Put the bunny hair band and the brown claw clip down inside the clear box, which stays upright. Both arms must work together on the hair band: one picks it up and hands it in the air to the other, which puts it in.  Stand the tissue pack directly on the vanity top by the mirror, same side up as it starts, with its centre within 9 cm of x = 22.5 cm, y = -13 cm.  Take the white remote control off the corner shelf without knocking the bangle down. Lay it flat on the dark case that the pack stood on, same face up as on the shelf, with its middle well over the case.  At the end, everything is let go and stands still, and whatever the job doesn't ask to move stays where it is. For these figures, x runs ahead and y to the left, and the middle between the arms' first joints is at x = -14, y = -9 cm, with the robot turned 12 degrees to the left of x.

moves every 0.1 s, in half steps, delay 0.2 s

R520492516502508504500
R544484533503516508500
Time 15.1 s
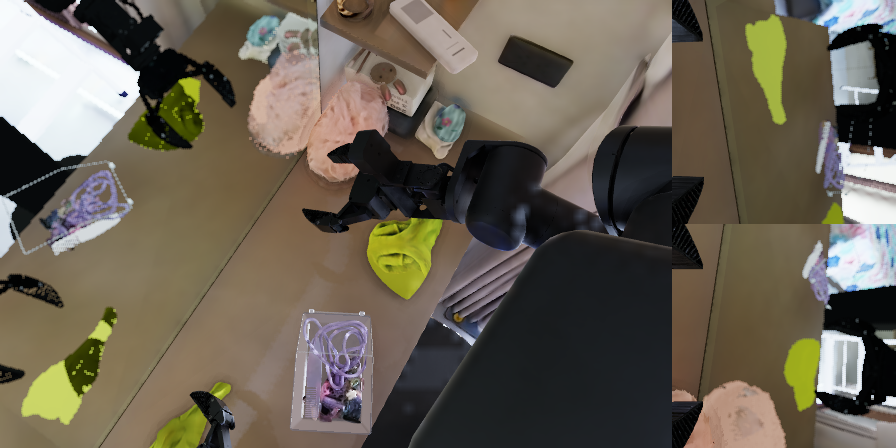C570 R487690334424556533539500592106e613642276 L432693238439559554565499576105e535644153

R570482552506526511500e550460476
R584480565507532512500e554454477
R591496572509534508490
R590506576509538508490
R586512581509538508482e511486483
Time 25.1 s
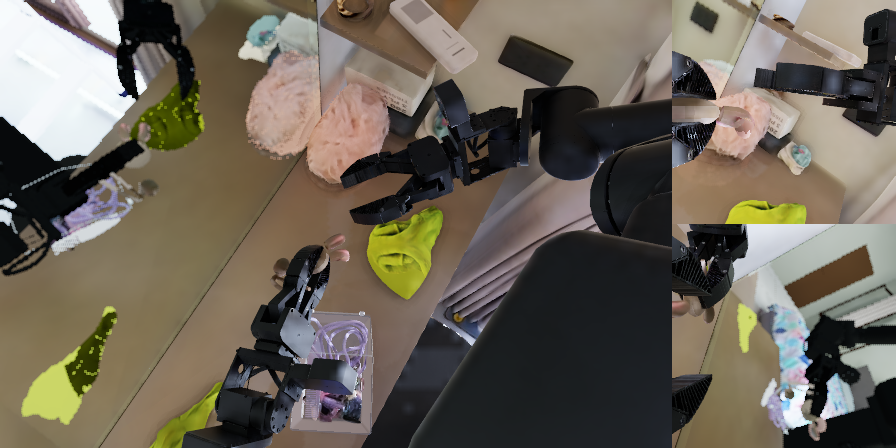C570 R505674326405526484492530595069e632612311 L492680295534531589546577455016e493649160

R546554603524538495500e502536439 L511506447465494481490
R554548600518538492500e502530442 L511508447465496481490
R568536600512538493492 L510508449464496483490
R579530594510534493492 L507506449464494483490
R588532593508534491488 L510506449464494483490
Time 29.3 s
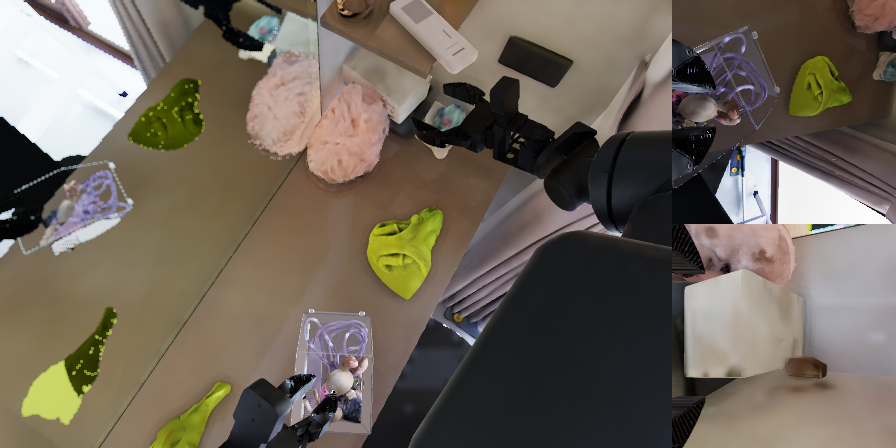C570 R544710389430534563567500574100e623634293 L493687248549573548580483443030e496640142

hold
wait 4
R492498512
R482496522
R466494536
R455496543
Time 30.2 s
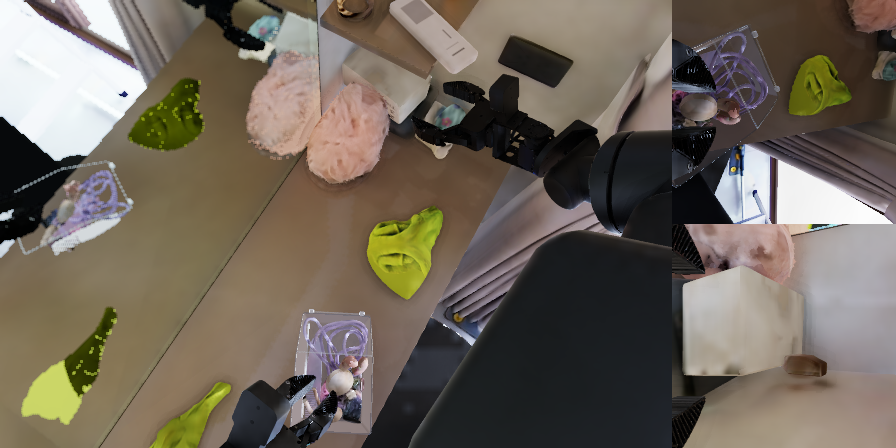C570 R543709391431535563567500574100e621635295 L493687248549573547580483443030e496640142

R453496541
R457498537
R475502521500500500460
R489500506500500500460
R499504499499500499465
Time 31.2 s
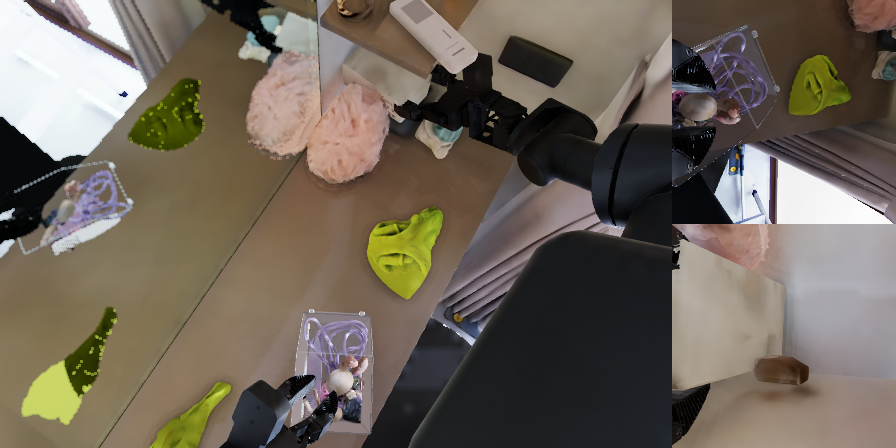C570 R534708400431534564568500573082e618637301 L493687248549573547580483443030e496640142

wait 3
R503488497
R507474493
R531458485
R549448474
R553436473
R544422473503500500490
R520408472506498497490
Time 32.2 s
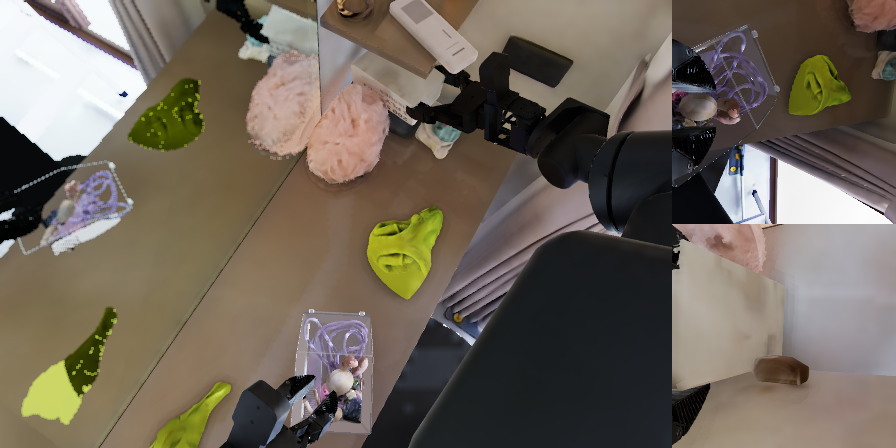C570 R541700394431536563568501573082e626629297 L493687248549573547580483443030e496640142

R502404469506496497490
R469426446506494500490
R449456422504494498490
R433480407503490500490
R428486410501488501490e499508472
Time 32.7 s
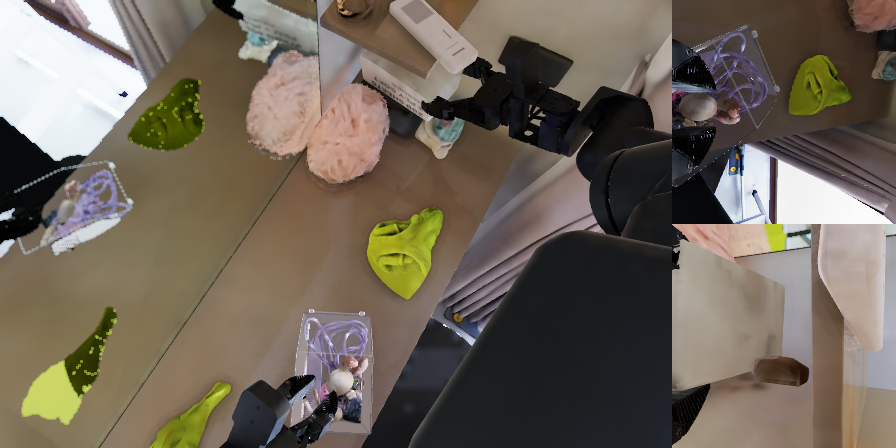C570 R540684381431536563566496575082e636618290 L493687248549573547580483443030e496640142

R424490415499488501490e494514478
R420486419499488504490
R417486419499486507490
R418490421497484506490
R421498421499484504490
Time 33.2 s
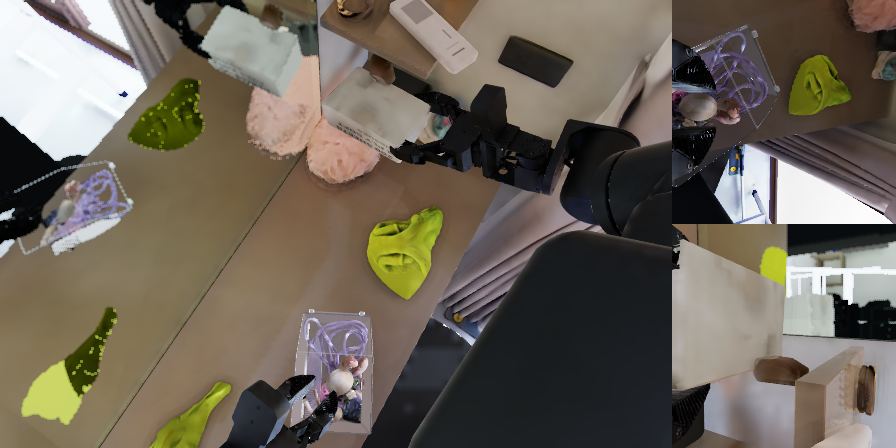C570 R521683359424536554557497582082e635619286 L493687248549573547580483443030e496640142

R422502419499482504490
R432518417497482503490
R441528423499482504490
R454546429500482503490
R462554432500482503490
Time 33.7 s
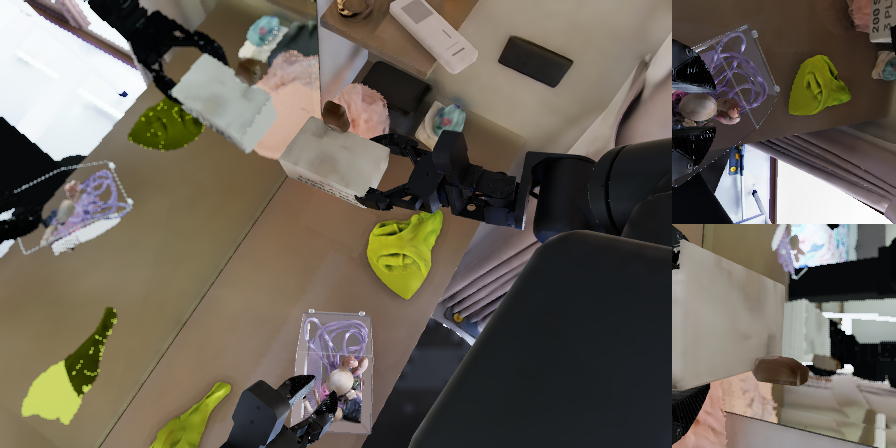C570 R505688337416536541544499590082e631626287 L493687248549573547580483443030e496640142

R468560435499484501490e470536488
R471562437499484501490
R473562441499484501490
R474562443500484503490
R480554460500488503490
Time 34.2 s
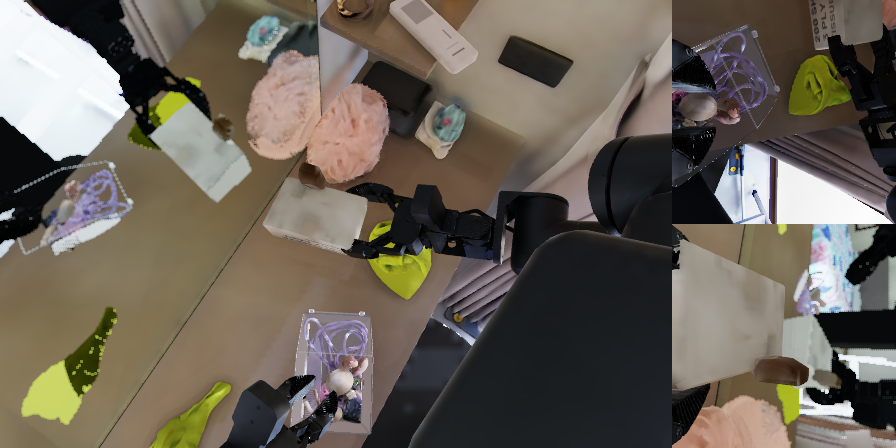C570 R497704320411536527529500596082e624634285 L493687248549573547580483443030e496640142

R486550474499494501490
R490540488
R491534492
R494516500
R496502504
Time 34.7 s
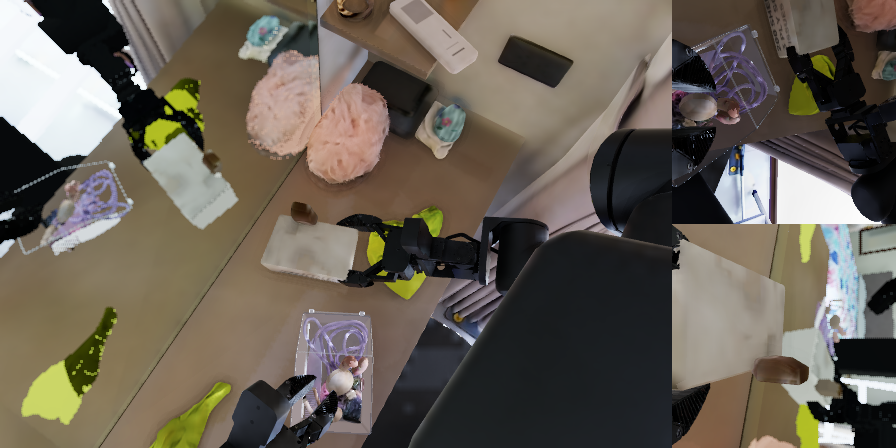C570 R495717312409535522523501597082e617640284 L493687248549573547580483443030e496640142

R499502504
R500502503
R502502504
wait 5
R500500503500500500518
R500500503500500500518
R501500501500500500516
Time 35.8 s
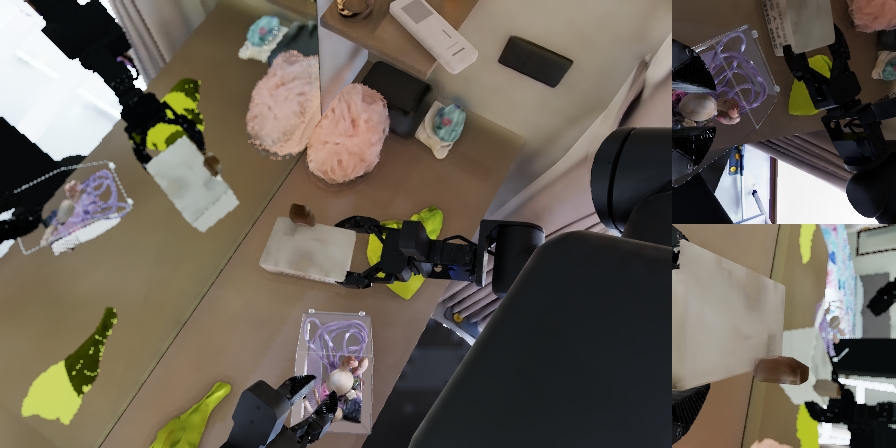C570 R494718312409535521523501597083e615641284 L493687248549573547580483443030e496640142

R497496500501500501508
R497496500
hold
hold
hold
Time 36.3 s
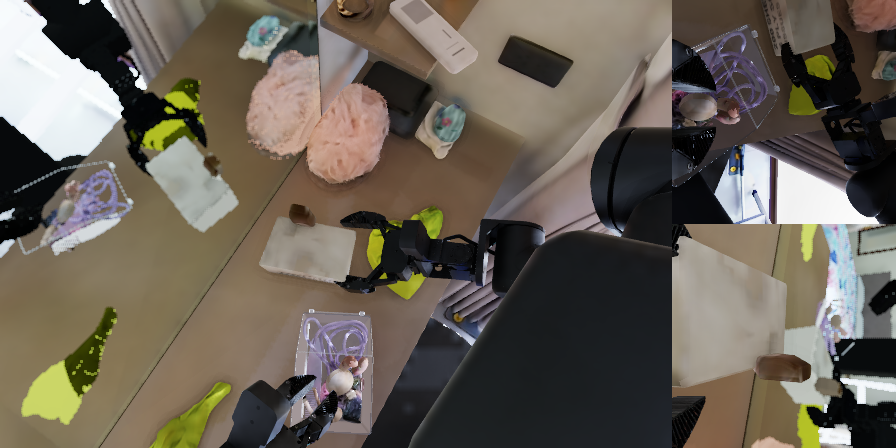C570 R494718312409535522523500597100e617640284 L493687248549573547580483443030e496640142

R520488494
R539476490
R565466487
R579458486
R567444519499512499500 L496500516501498501500
R550432552500524500500 L495500531503496503500
R521412566503526506500 L490502548503492503508
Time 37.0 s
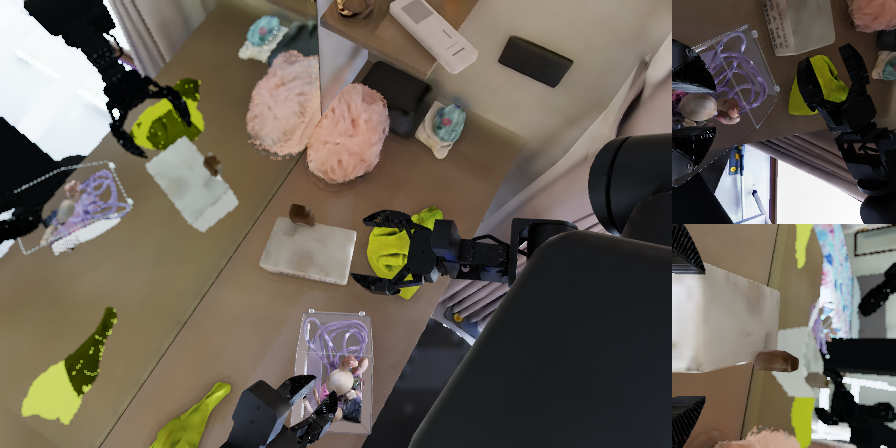C570 R509706314410534528529500596100e627630282 L492687250549573548581484443030e496642145

R508408565504522507500 L489504558503490503508
R498400561506518511494 L489502564504490504510
R496398557506516511494 L489502564504490504506
R495398555507516512491 L489502564504490504508
R493396554507516512494 L489502564506490503506
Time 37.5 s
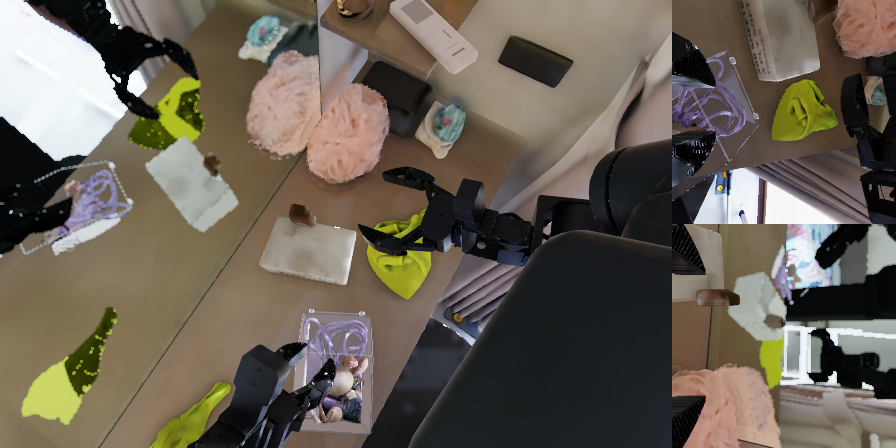C570 R510684329414526544546499589096e634622281 L490688263543572554586487450040e495647153

R493398554507516512493 L489502564504492501508
R492394555507514512495 L486504561503490503506
R493398557507516512493 L487504564504490504508
R495396555507516512495e497504492 L491504563504490504506
R505406559505516510493 L489504561504490504509
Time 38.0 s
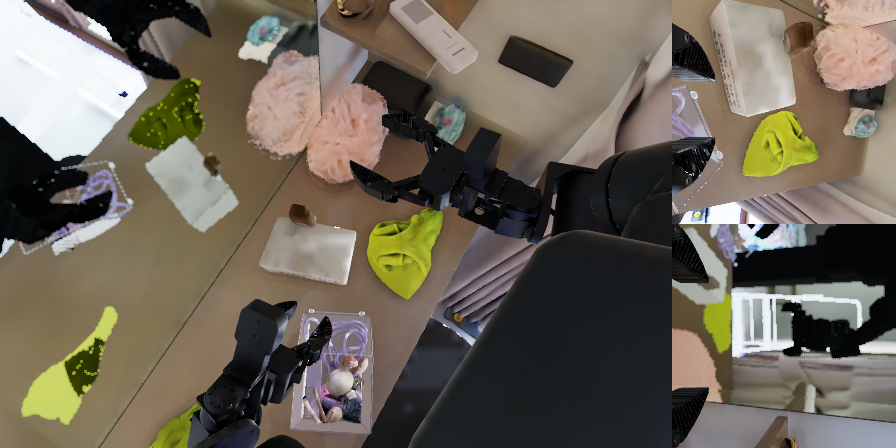C570 R508655345420512559559499581086e636619280 L487689281535571561590492458052e496652168

R516410567504516507495 L489502561503490503506
R536436570501516501495 L486504561503490503508
R552456570497516497500 L488502563504490504506e490504546
R563480567494516492500 L489504561504490504508e487502543
R567488563494514489500 L489502561503492503506
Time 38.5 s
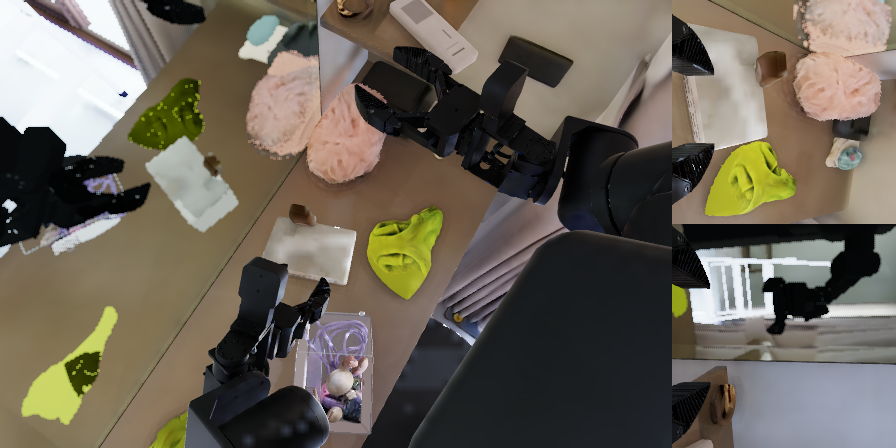C570 R515639360428510569569502572079e637617279 L484690295528569566594495466061e497655179

R569496561491512489500 L489504561503492503508
R569494561493512490500 L488502563504490504506
R569494561494512489500 L488502563504490504509
R569496561491512489500e516462512 L489502561504490501506e483494542
R542498537496508493500 L493502537e478494521
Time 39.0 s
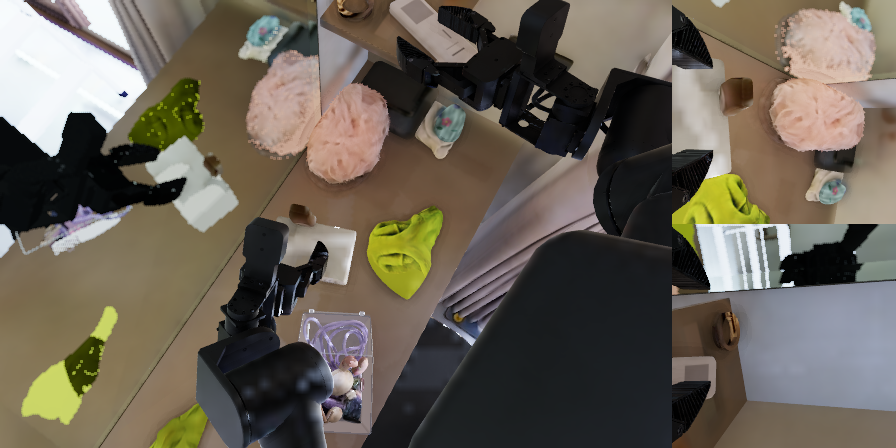C570 R531638376438521575577502563079e641609279 L482690311520568571597499474072e497655190

R515498514 L492502509
hold
hold
hold
R500516503497500497500 L502516510
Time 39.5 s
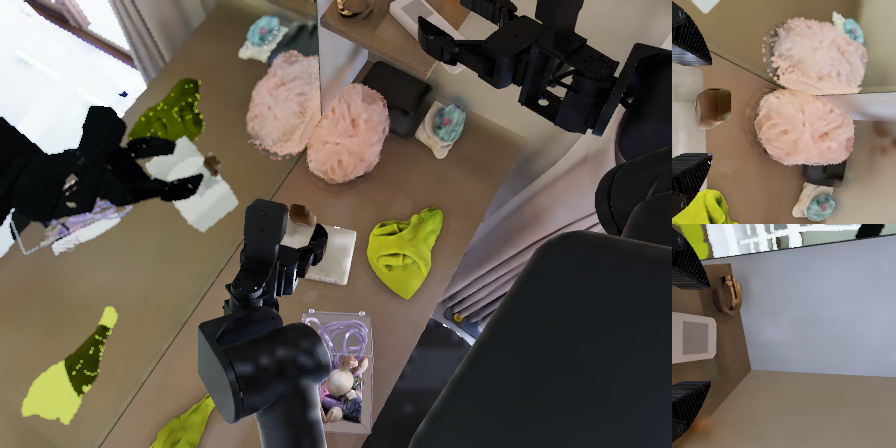C570 R537637381441524577580501560079e642606281 L481690316518567572597499476075e495654195

R499528504494502495500 L505532521
R496536504493502493494 L511548535
R493540504491500495494 L511556541e482492525
R496536504494500497492 L511550535499502501495e471490522
R497528503499500499494 L502538530499502504495
R497514500500500500460 L502518518500500500460
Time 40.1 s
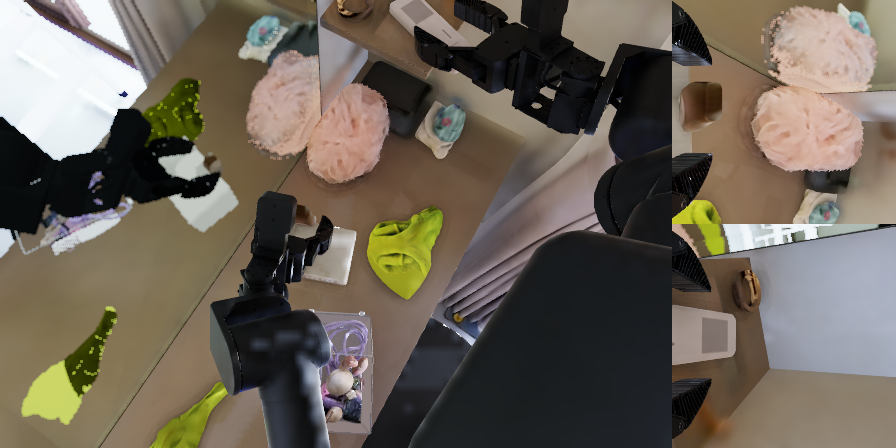C570 R536646382444531576580500559073e642607284 L483702324518567572597499476075e495653199

R497504500499500501460 L503504506500500500460
R497498500499500501463 L499498501500500500460
R499500499500500500474 L499498501500500500470
R499500499500500500474 L499498501500500500470
R499500499500500500474 L500500500500500500470
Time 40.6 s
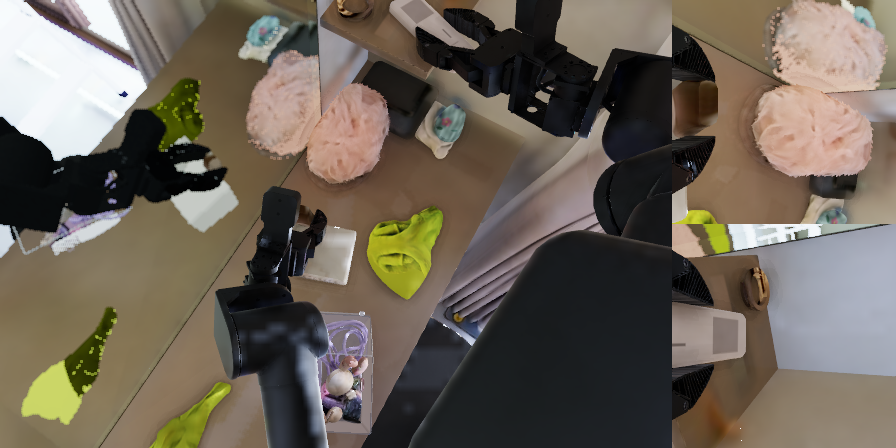C570 R536648382444532576581500559051e641608284 L483704326518567572597500476046e493653201

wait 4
R498486496503500503490 L500492500
R500472494 L500486500
R480464465510488510490 L500472500
R460462438515476514490 L500464497e467492491
R446478414512470517490 L501458482e461494477
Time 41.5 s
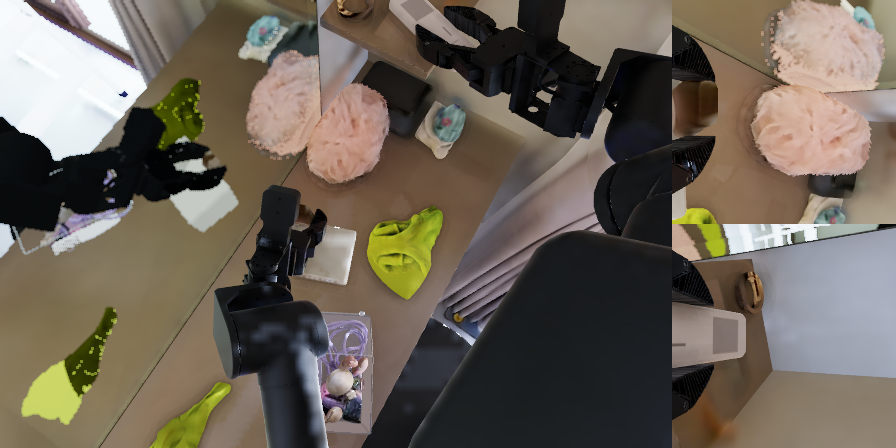C570 R533641377437524574576500564051e641608281 L484701326518567572597499477046e492652200

R439482407516466518490 L499454466
R440506406512466517490 L508454456
R443522406507466512490 L511456450
R462560426501470499490 L511464444500504500490e479496450
R478594447494476486490 L512468440500508500490e473492447
